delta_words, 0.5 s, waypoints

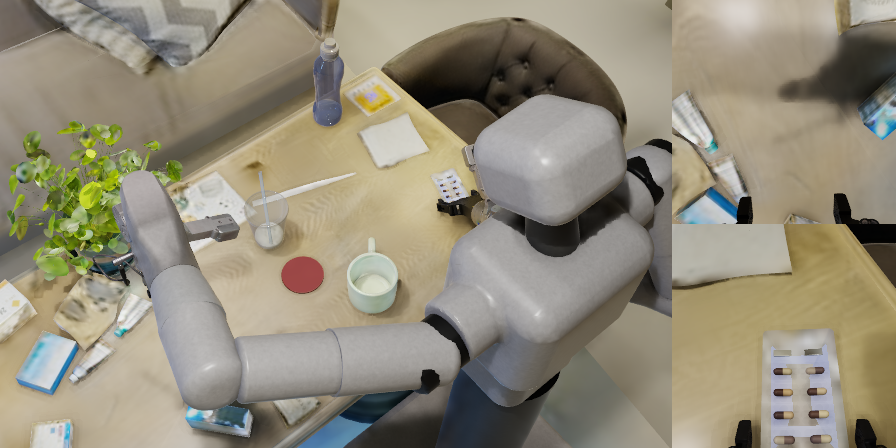R 270 1507 1096, -25 64 73, 95 1 32, 70. L -304 1296 718, -6 100 -4, 55 0 -83, 58. Camera 1521, 0 83 56, 100 0 0

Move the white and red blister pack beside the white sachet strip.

R right 1 down 1 near 1 ccw 1 close 40 L right 0 tipaway 1 close 1
